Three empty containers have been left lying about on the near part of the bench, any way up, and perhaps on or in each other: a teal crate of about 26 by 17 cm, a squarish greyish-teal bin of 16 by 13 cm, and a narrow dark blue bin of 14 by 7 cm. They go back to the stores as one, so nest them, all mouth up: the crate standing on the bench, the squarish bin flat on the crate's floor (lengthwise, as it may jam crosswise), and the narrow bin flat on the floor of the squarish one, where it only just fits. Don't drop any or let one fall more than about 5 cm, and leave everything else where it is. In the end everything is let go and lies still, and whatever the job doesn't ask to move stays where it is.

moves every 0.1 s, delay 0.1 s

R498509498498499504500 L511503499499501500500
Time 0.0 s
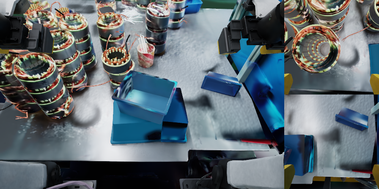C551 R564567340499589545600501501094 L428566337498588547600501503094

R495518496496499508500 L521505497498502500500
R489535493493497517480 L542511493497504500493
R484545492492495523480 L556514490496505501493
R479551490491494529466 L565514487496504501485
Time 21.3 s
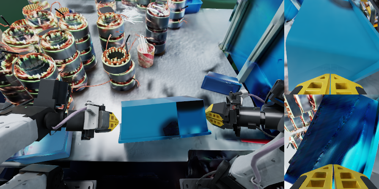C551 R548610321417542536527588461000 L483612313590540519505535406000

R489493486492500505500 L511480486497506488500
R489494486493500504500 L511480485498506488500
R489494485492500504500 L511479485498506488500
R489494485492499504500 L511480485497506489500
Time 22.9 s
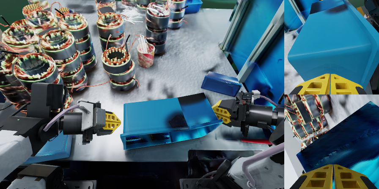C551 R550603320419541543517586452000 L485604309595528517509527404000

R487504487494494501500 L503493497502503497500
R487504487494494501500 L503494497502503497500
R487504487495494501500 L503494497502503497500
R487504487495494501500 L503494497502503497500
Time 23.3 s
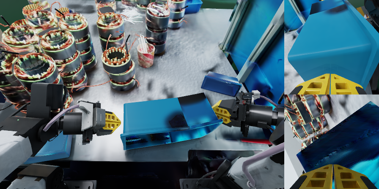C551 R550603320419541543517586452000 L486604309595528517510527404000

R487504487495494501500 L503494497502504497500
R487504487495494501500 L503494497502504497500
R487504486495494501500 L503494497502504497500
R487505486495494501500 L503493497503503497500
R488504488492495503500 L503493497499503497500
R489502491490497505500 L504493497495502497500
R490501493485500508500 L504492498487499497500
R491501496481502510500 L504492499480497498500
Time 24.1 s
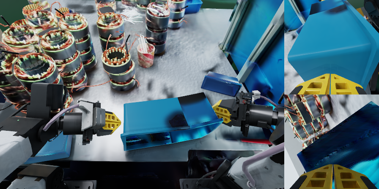C551 R551602320420540544514585449000 L486604308595527516510522403000

R491502496478502511500 L503492501476494498500
R491503496476502512500 L503490505477492499500
R491508496478501511500 L502493508481491500500
R491511496481499509500 L502497509485491501500
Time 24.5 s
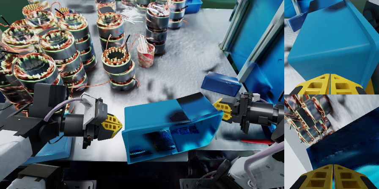C551 R551602322419539543503576435000 L487605306594530514516495401000

R490516498486496506500 L502502510492493501500
R490519499490493503500 L502507511497494502500
R488518501495490502500 L501511512499495503500
R487516503499488501500 L500512514500495504500
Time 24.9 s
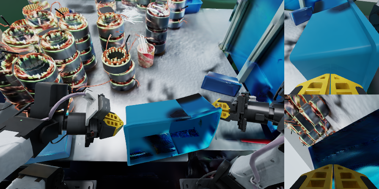C551 R551605325417538541500573432000 L487606309593532517521490403000

R486515506505483498500 L498509520502495505500
R484514507509479495500 L497506523504495506500
R483516509514476493500 L495506529505494508500
R482517511517474493500 L493505535508493510500
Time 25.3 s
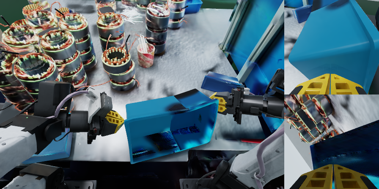C551 R550606332414535536509581443000 L487608313592533519523490403000

R481520513519473493500 L492506539510493511500
R481522514521472493500 L492506541512493512500
R481524514523472493500 L492507541512494512500
R481524514524472493500 L492508540512494513500
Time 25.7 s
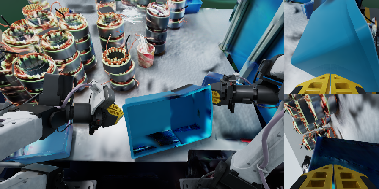C551 R548609343409532525524593471000 L485611323588541525529497404000

R481525513524474491500 L492510538511494512500
R481525512523476490500 L493510538511495511500
R481526511522479488500 L493511536509495510500
R481527511521482487500 L494511535508496509500
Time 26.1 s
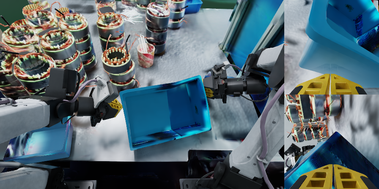C551 R546613351408534520534594499000 L483616331583547531533504406000

R482528510519484487500 L495512533508496508500
R482528509516485487500 L495511533508497508500
R482529507515485488500 L495512530507497508500
R483530506514486489500 L496512529507497507500
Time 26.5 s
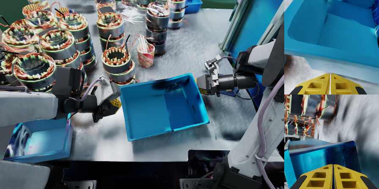C551 R545620358412544520548583529000 L481624339577554535537508407000

R484529503512487490500 L497511527507497506500
R485528501510488491500 L497510524506498506500
R486526497508489493500 L497507521506498505500
R487526495506490494500 L498506520507498505500
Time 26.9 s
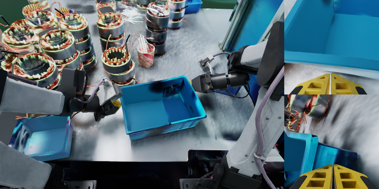C551 R543625361416550520553573544000 L480629342574557537538510408000

R488523492503492496500 L499502518506499504500
R488522490501493497500 L498502515505499504500
R488521488498494498500 L498501513504499504500
R488520487496495499500 L498500512504499503500
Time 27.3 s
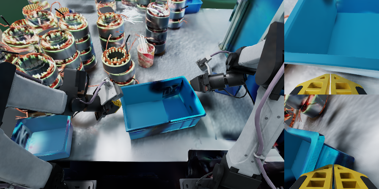C551 R544626362416551521554568550000 L481630344573557538538512408000

R488519487496495499500 L498499512504499503500
R488519487495495499500 L498499511504499503500
R488519487495495499500 L498499511504498503500
R488516488495496500500 L498498511504499503500
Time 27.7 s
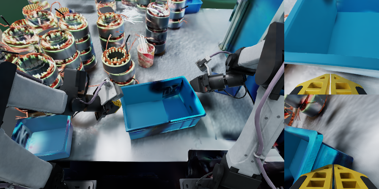C551 R544627362417551521554567551000 L480631344573557538538512408000

R488515488495496500500 L499498511504499503500
R488514488495496500500 L499498511504499502500
R488514488495496500500 L499498510504499502500
R488513488495496500500 L500498507503499501500
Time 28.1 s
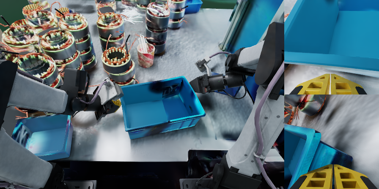C551 R543628362417552520554566551000 L480631345571558540539515409000

R489512489495497501500 L501497505
R489510490496497501500 L502497503
R489509491496497501500 L502497502
R490509491496497501500 L503496501
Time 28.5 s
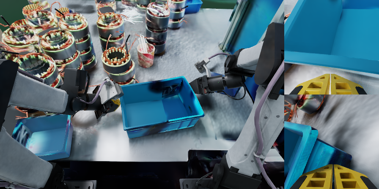C551 R543629362417552520554566551000 L479631346570558541540516410000

R490509491496497501500 L503496501
R490509491496497501500 L503496501
R490509491496497501500 L503496501
R490509491496497501500 L503497501
R490509491496497501500 L503497501
R490509491496497501500 L503496501
R490509491495497501500 L503496501
R490509491496497501500 L503496501
R492507491496497501500 L501497500500501500500
R495505491497498501500 L500497499
R501502491 L497497497500501503500
R507499492499499501500 L494497494499501505500
R517496497506500496500 L488492489497495506500
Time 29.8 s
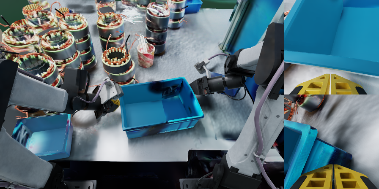C551 R543629359417553516553568550000 L479632345569561539539515409000

R527492504513502490500 L482487486495488507500
R538490507523502479500 L470481480490474509500
R550486510531503468500 L459482474483462511500
R553483510535503461514 L452483470479452511514
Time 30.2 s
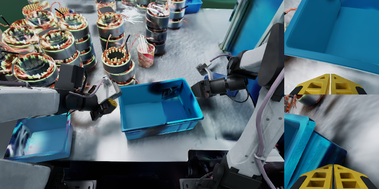C551 R548628359423559526560551562000 L475623337560569541549509413000

R553487507533504458507 L448485470478447511509
R551493503530505456510 L444482474480443510516
R551497501527506455506 L442478478483441509509
R551497500526506454516 L440482475484441508516
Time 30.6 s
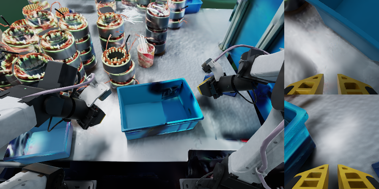C551 R559626362450569552570497572014 L463617323533585541582496444020

R551495500525506453511 L439486472484441508512
R551493501524506452516 L441492469484444508511
R551490501523506451512 L443495468485446509506
R551488500522507450514 L455499476491458508500
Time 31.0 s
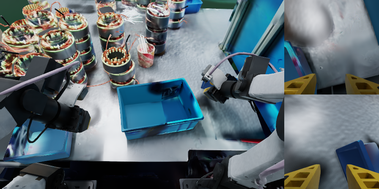C551 R569625363481564574557446562036 L449613311509595530599494491036

R548486499521506450509 L466499485496470507500
R542486498517506457500 L476500492499481506500
R536488496512506464500 L481500495499487506500
R529491497507506476500 L484501496499491506500
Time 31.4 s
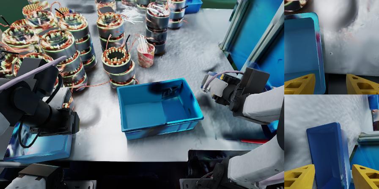C551 R578622364506546589523413543044 L445613308502596528599495510036

R523496497502507486500 L484500496499492506500
R520497497500507492500 L485500495499493506500
R519495498501507495500 L485500495499493506500
R518494499502507496500 L487501497499494505500
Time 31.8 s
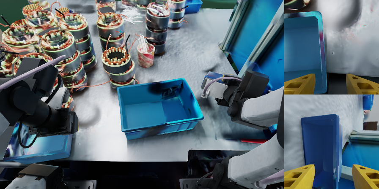C551 R579622364508545589517412544044 L443613308498596527599498514036

R518494499502508496500 L491501498500496504500
R515495499501506497500 L495501498500498502500
R512497499501505498500 L498501498
R508497500501503499500 L500502499
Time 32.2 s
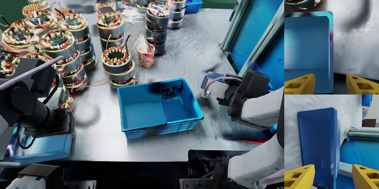C551 R582622363514545588517411542044 L441613308495596528599500517036

R504497500 L500502499
R501498500
R500498501
R500498501 L501502499
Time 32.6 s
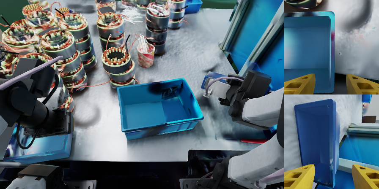C551 R583621363515544588517411542044 L441613308495596528598500517036

R500498501 L501502499
R500498501 L501502499
R499498501 L501502499
R499498501 L501501499
R500498501 L501502499
R500498501 L501501499
R500498501 L501501499
R501501507 L500508501
R503504514501500500500 L498516503499500500500
R505511526 L497527509
R506516535501501500500 L497535512501499500500
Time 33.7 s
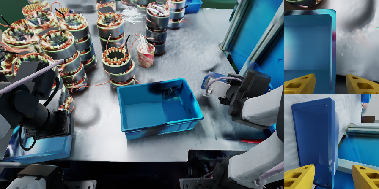C551 R585623366515543589517410541044 L440617309494596529598500518036

R506514532 L498537509
R502513526 L499533506
R500506517 L499520505
R499503512 L500511503
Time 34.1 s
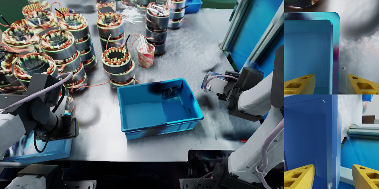C551 R587627374516543589516410541044 L439628311494596528598501519036

R498501507 L500504502
R498501506 L501502502
R497502506 L501501502
R497502506 L501501503
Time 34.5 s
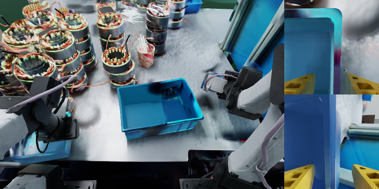C551 R587627375516543589517410540044 L439629311494596528598501519036

R498501504500500501460 L501500503500500500464
R499500502500500500460 L501500503500500500464
R500500501500500500480 L501500502500500500489
R497511494496500502500
